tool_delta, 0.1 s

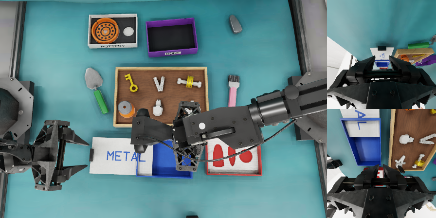R 55 593 43, 1 100 0, 6 0 100, 13. L -208 590 1, 49 87 -3, 4 0 100, 47. Camera 673, 0 98 20, 100 0 0

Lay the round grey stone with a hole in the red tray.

R501500496500502500499 L497500499500499500501
